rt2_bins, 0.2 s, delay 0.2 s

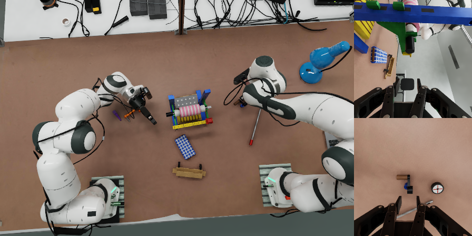R 478 -360 102, -23 -13 -96, 55 -84 -2, 38. L 370 190 167, -80 -60 6, 4 3 100, 45. Camera 237 72 1203, 14 -1 -99, -7 -100 0

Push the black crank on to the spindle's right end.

0 125 127 116 127 127 129 144 128 128 128 128 128 128 125
